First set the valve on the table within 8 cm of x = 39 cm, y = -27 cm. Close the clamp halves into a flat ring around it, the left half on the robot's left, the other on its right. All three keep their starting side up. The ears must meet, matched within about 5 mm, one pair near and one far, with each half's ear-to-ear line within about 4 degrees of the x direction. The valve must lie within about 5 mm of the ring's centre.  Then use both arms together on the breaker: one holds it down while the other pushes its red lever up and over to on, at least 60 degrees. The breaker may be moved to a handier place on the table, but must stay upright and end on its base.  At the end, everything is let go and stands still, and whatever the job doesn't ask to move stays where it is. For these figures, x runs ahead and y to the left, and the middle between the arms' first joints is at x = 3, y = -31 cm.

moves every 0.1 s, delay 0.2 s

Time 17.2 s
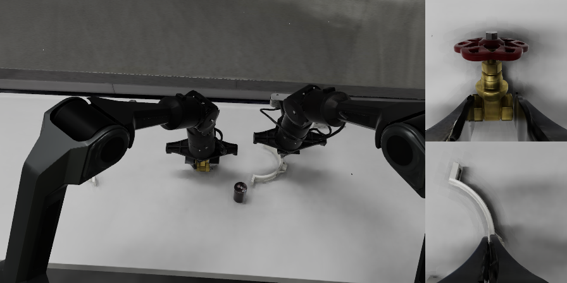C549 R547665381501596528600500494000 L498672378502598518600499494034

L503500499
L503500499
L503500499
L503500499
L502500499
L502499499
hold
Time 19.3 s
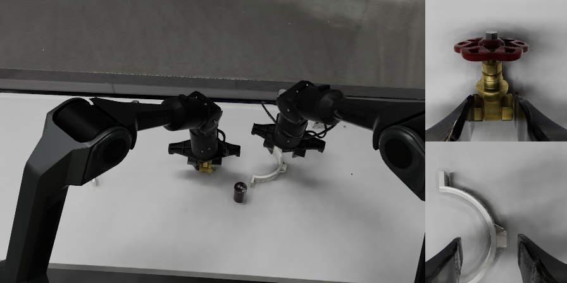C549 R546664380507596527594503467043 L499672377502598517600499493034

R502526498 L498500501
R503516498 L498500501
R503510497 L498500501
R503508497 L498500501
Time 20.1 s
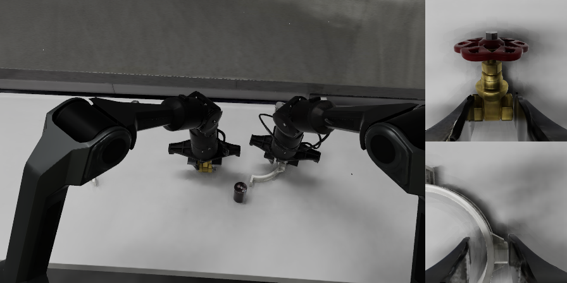C549 R546672380507596527594502467024 L499672377503598518600498493034

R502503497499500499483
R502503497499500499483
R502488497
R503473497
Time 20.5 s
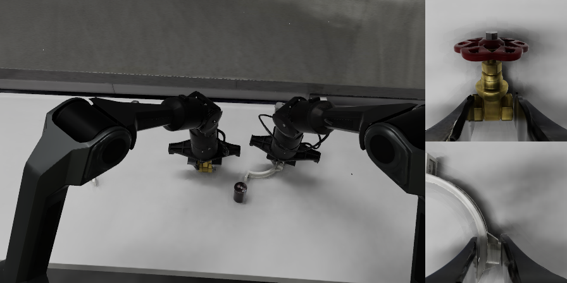C549 R546672380508596527594502467017 L499672377503598518600498493034

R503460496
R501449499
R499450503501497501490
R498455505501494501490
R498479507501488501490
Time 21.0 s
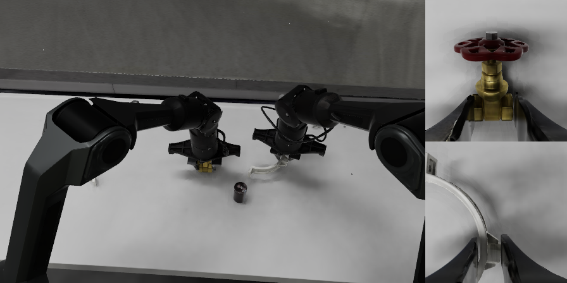C549 R547664378510596525594499466017 L499672377503598518600498493034

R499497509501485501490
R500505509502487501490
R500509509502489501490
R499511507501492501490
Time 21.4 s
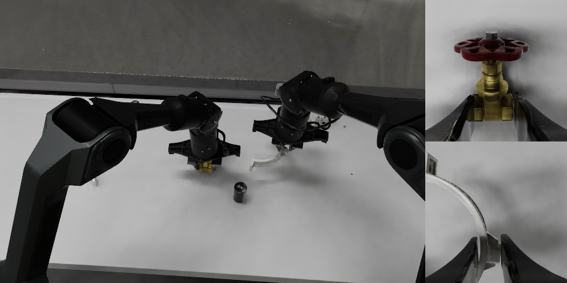C549 R547658380506596526598500478017 L499672377503598518600498493034

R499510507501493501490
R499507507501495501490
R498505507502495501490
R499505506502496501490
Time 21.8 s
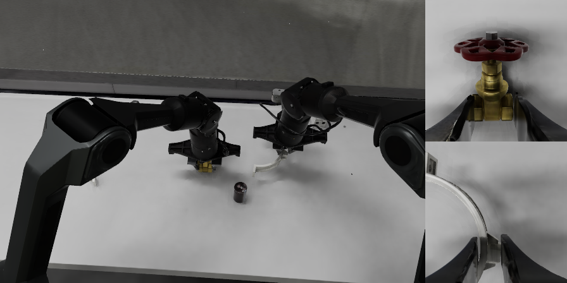C549 R547663381504596526599499488017 L499672377503598518600498493034

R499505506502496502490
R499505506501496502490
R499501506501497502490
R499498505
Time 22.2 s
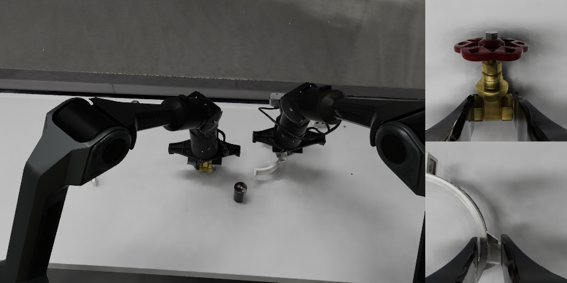C549 R547666382503596526600499492017 L499672377503598518600498493034

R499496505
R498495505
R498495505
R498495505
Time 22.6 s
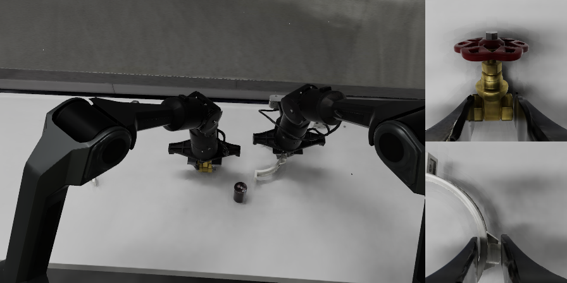C549 R547667382502597526600499495017 L499672377503598518600498493034

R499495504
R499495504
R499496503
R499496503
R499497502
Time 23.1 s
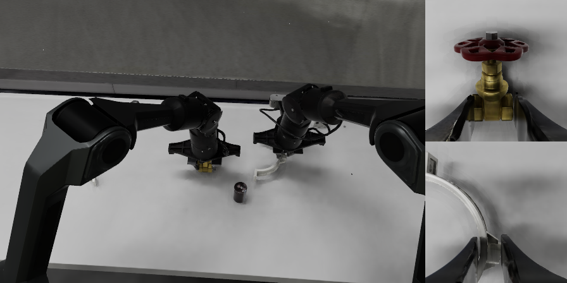C549 R547667382501597526600500494017 L499672377503598518600498493034

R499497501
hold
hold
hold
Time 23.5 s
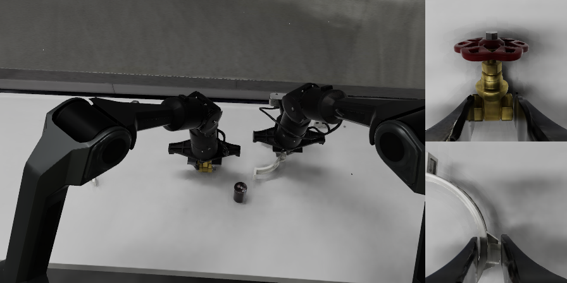C549 R547667383501596527600500494017 L499672377503598518600498493034

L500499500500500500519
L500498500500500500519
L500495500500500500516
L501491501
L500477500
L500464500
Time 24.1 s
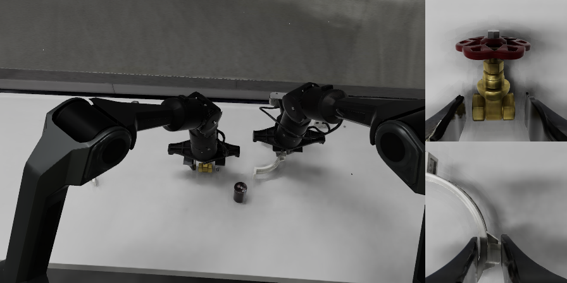C549 R547666383501596527600501494017 L499673377502598518600499493051

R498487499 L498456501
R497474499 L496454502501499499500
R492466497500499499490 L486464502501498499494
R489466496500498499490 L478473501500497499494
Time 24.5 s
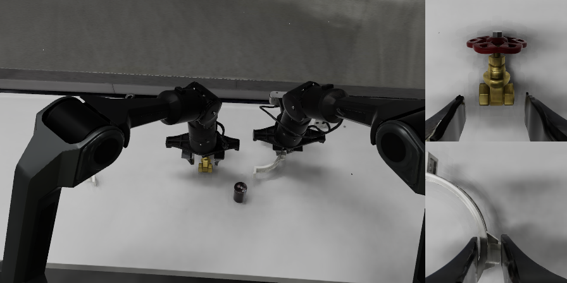C549 R546664383501596527600501494017 L498665377501598517600500494051

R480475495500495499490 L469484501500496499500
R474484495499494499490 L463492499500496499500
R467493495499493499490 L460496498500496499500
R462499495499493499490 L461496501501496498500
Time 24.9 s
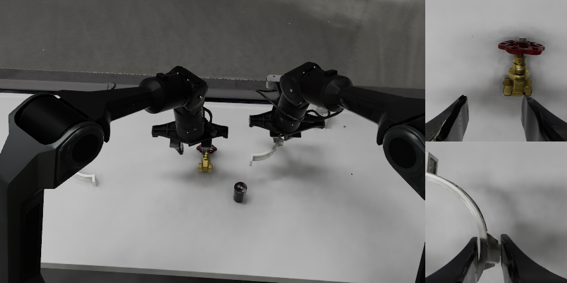C549 R542653384500596529600501496017 L489658377500598518600500498046

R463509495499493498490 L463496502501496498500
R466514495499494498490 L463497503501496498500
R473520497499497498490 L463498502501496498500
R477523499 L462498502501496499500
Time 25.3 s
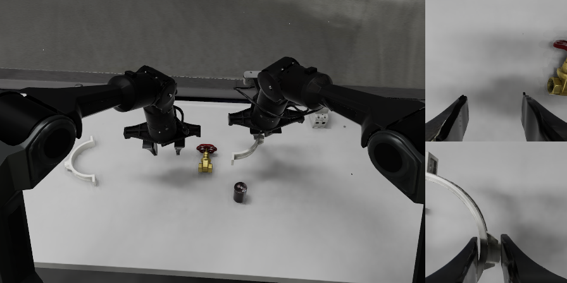C549 R530651383497595530600502505017 L475657377499599517600501503046

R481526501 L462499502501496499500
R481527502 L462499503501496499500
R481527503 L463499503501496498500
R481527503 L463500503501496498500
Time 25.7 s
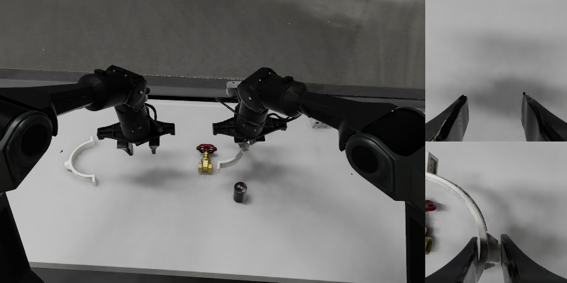C549 R523658383498596528600500506017 L461657377497599517600501509046

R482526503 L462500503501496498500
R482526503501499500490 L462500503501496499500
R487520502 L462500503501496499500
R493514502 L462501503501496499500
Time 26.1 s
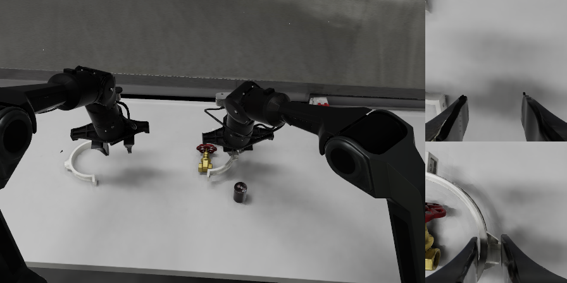C549 R517667383498596528600500506017 L447657377497599516599501514046

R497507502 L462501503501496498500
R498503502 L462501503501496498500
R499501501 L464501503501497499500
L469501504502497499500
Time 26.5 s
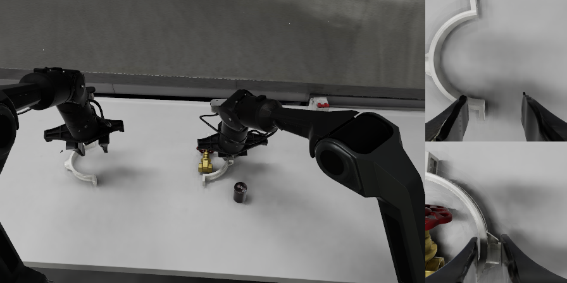C549 R515671384498596528600500507017 L433657377496599516598501519046

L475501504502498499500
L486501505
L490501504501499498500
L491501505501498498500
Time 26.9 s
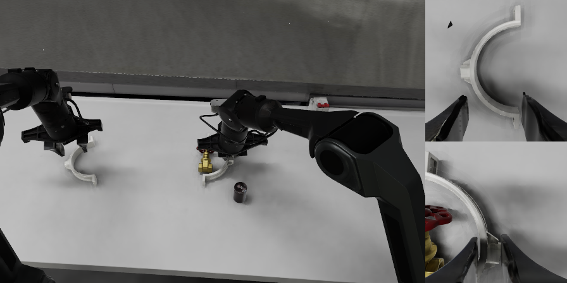C549 R515671384498596528600500507017 L422657377495599516598501522046

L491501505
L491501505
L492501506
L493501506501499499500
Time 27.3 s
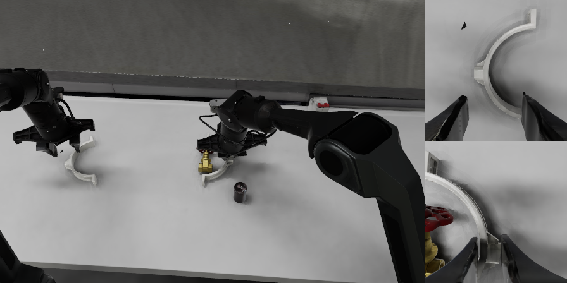C549 R515671384498596529600500507017 L418657377495599516597501524046

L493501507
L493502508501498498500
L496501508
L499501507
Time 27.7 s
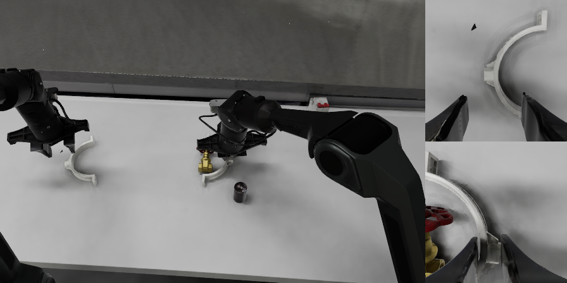C549 R515671384498596529600500507017 L415657376495599516597501524046

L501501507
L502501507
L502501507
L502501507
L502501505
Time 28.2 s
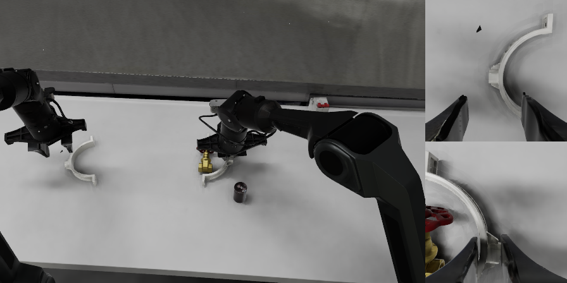C549 R515671384498596529600500507017 L414657377495599516597501525046

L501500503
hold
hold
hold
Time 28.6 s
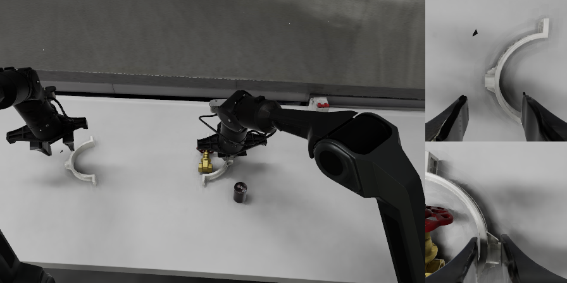C549 R515671384498596529600500507017 L415658378496599516597499525046

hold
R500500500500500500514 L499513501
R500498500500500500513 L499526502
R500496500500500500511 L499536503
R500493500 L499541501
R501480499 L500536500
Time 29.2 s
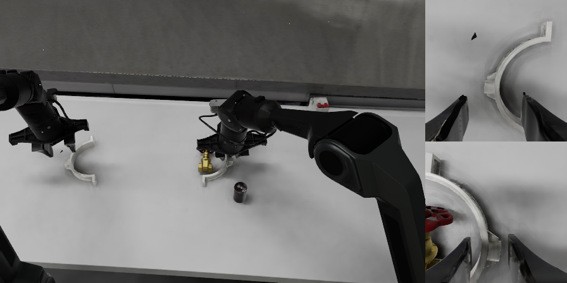C549 R514671384498596529600500507029 L415662379496599517597499525046

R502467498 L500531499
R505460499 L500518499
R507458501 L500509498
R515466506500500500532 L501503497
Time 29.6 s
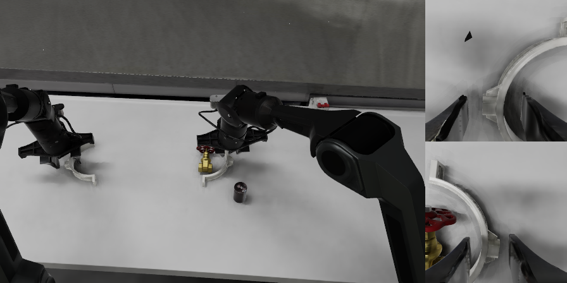C549 R515666384498596529600500506029 L414673379497599516597499525046

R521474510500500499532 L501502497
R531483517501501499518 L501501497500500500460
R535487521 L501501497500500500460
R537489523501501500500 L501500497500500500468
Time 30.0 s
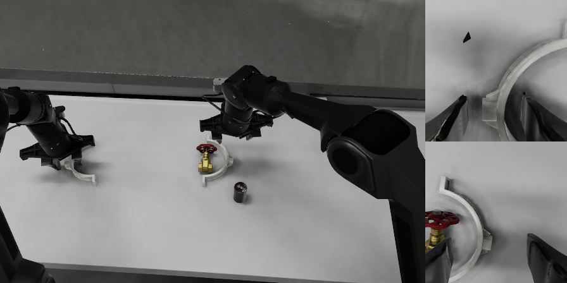C549 R517657387498595531600500507060 L414674380496599517597499525039

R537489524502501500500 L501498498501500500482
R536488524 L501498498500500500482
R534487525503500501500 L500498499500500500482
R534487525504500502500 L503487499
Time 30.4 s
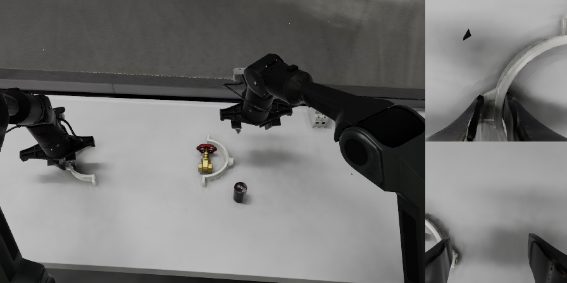C549 R529655394500595531600498506061 L414674379496598517597499526019

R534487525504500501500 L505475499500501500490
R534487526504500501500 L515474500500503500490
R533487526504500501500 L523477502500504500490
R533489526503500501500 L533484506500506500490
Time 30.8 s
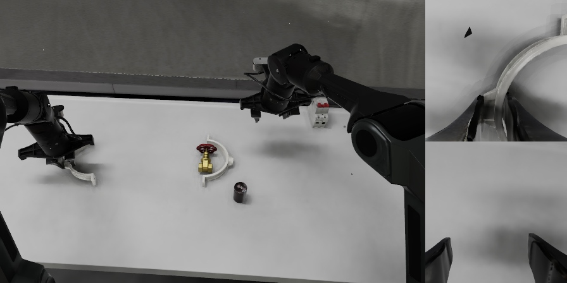C549 R540653401500594533600498505061 L415671378497598517597499525019

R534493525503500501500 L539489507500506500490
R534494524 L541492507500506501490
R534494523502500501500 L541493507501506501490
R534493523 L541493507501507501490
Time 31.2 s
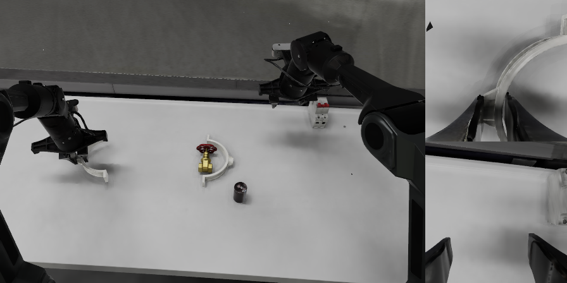C549 R551650409500593538600498505061 L425668379498599517598498520019

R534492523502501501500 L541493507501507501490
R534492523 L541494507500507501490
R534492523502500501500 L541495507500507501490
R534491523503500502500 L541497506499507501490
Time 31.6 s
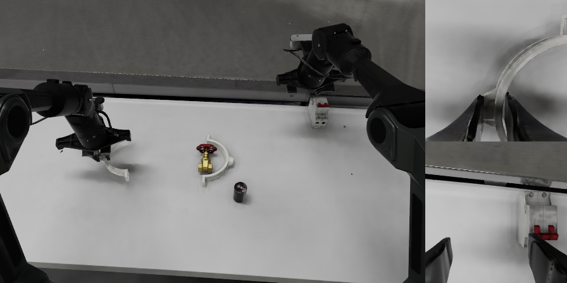C549 R562648417500592539600498504061 L439667380499598518599498512019

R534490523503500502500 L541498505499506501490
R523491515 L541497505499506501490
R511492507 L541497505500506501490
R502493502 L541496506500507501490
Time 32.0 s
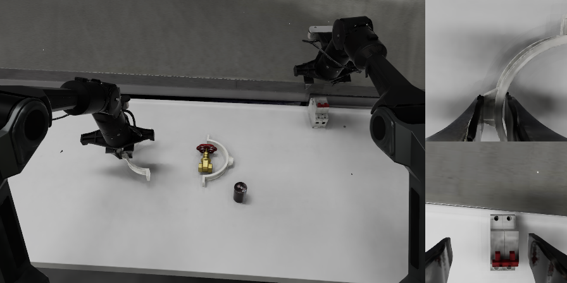C549 R574648425501591541600498503061 L452667382501598518600498505019

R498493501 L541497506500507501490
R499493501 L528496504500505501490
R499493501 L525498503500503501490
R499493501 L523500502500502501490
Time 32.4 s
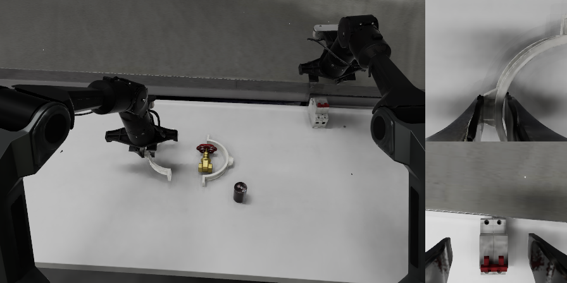C549 R576648425501591541600498503061 L465667383502598518600498498019

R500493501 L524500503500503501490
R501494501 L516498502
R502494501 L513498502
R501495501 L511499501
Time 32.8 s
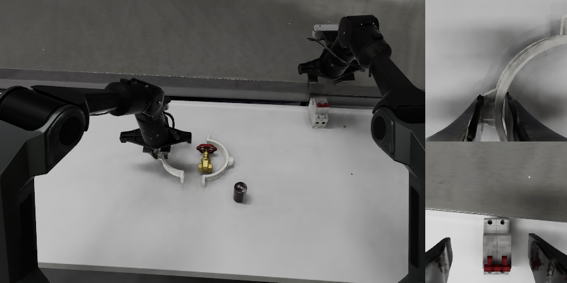C549 R575648425499591541600499504061 L473669383503599517600498495019

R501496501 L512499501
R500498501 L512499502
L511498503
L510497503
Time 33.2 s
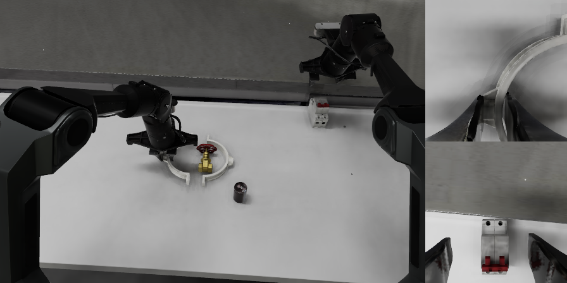C549 R575646426499591542600499503061 L476671382503599516600498495019

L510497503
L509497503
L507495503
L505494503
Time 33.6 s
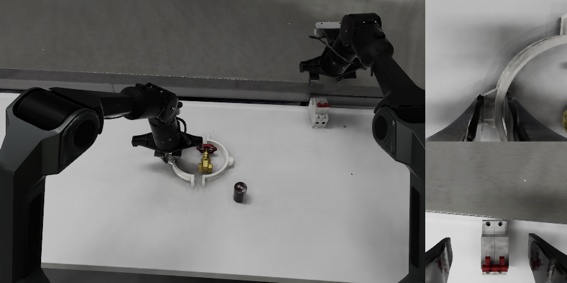C549 R575646426499591542600499503061 L478672382502599516600498495019

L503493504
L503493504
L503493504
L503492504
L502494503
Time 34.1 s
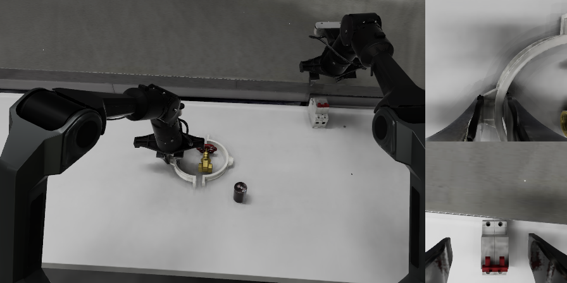C549 R575646426499591542600499503061 L479673382502599516600499495019

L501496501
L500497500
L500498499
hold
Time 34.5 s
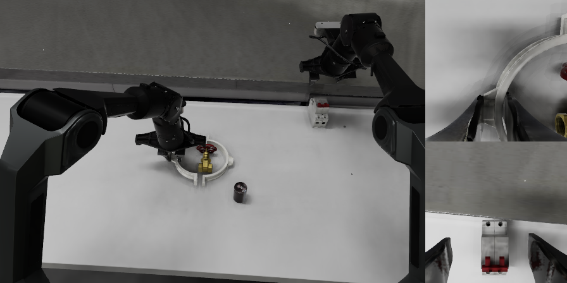C549 R575646426499591542600499503061 L480672383502598517600499494019

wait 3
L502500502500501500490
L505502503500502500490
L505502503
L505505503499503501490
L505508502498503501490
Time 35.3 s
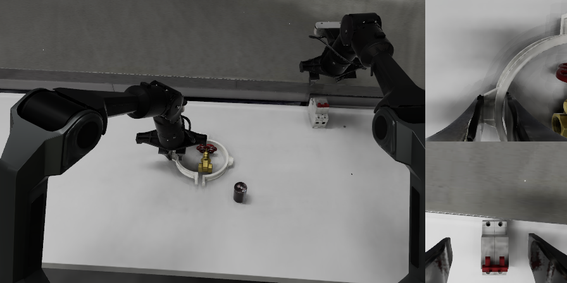C549 R575646426499591542600499503061 L481671384502598518600499494019

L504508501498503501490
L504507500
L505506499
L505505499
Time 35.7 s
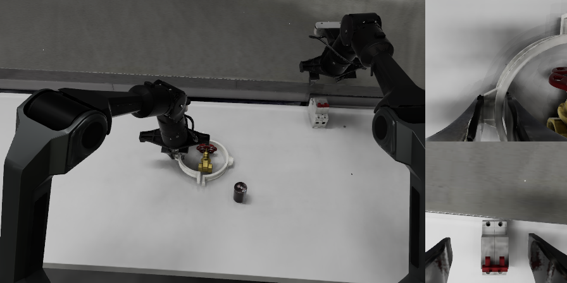C549 R575646426499591542600499503061 L482672385502598517600500492019

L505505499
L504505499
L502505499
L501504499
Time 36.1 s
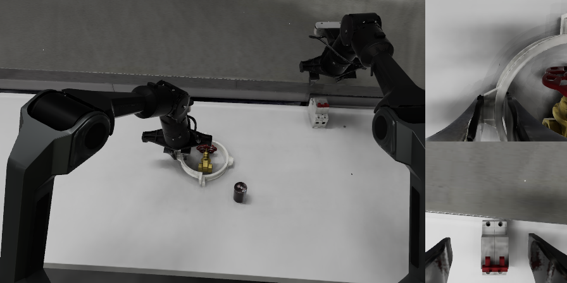C549 R575646426499591542600499503061 L484672385502599517600500491019

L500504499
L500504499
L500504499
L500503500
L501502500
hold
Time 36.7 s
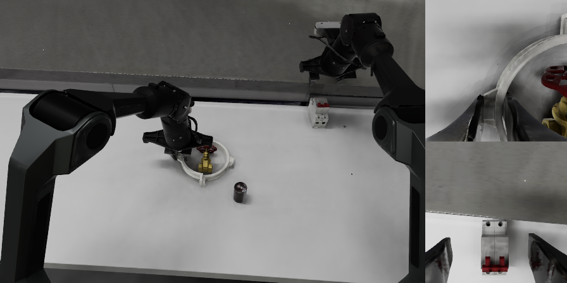C549 R575646426499591542600499503061 L484673384502599517600500490019

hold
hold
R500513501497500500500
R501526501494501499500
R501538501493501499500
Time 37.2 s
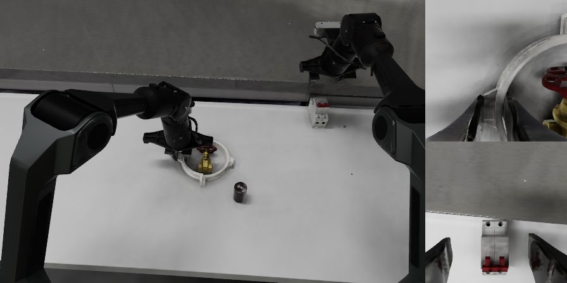C549 R575646426499591542600499503061 L484673384502599516600500490019

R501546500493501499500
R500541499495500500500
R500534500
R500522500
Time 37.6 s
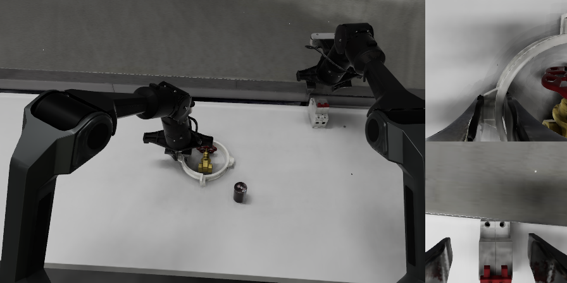C549 R575656426499593537600499503061 L484673384502599516600500490019

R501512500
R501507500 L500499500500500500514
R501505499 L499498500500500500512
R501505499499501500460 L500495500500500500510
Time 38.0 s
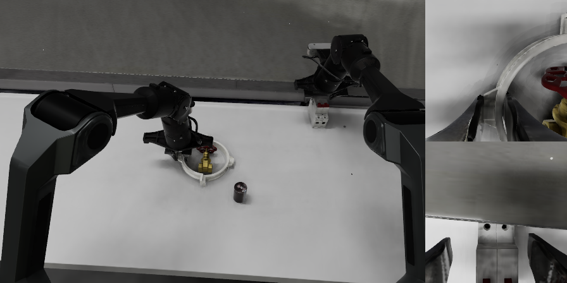C549 R575662426499593536600499504061 L484673384502599516600500490019

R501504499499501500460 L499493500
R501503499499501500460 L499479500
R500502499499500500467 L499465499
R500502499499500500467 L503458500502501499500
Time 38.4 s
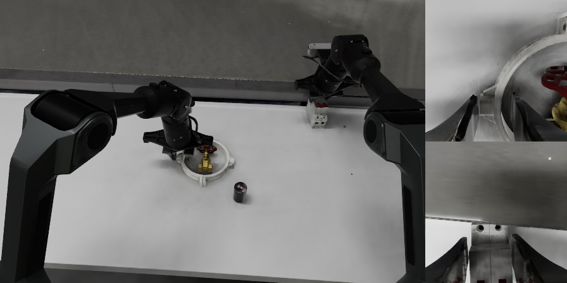C549 R576662426500593536600499503034 L484672384501599516600500490029

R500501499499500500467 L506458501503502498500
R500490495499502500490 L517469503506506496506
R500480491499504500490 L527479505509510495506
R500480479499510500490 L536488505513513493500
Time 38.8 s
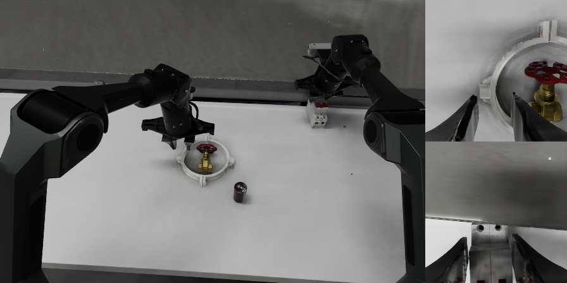C549 R576662426500593536600499503034 L485661385502598517599499490030

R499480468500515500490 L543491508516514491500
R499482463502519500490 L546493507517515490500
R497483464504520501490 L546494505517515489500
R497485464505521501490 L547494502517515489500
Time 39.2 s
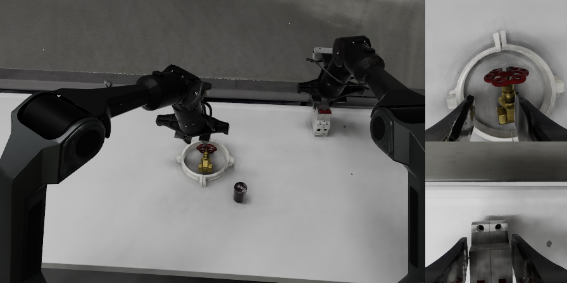C549 R577661418504595531600499491034 L496658385512596527597495476034

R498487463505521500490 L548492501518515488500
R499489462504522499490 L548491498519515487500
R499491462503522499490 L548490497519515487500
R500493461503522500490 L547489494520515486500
